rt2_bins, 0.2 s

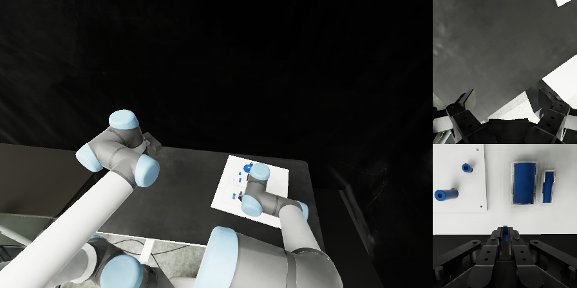R 328 -215 76, -1 0 -100, -27 -96 0, 8. L 335 247 307, 3 0 -100, -68 -74 -2, 85. Camera -127 -43 964, 70 1 -71, 3 -100 3

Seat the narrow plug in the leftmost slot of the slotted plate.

0 134 130 130 128 128 128 254 128 128 128 128 128 128 0
